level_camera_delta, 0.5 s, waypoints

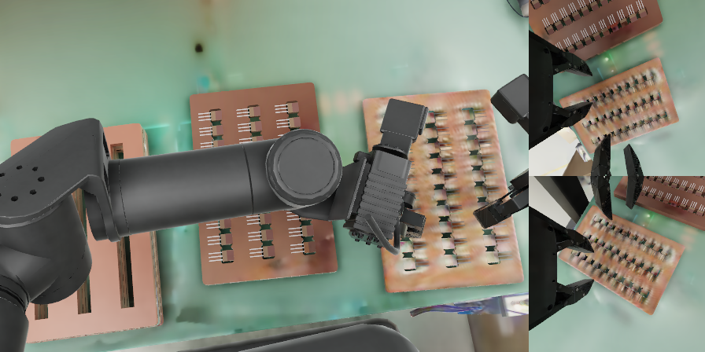R 319 835 174, -14 99 -4, 82 14 55, 66. L 147 836 148, 20 98 6, 93 -17 -32, 66. Camera 873, -3 97 25, 100 3 0

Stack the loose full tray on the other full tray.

R512507499499507499499 L490505511503505497499
